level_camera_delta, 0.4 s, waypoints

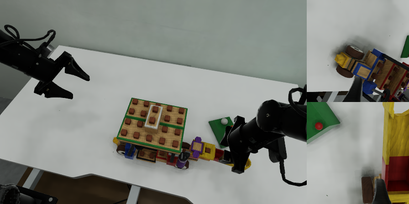R 198 507 187, -17 99 4, -28 -1 -96, 45. L -218 415 347, 63 77 7, 72 -62 31, 73. Camera 643, 0 82 57, 100 0 0

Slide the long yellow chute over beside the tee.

R494537503501499500501 L500503497498500499501
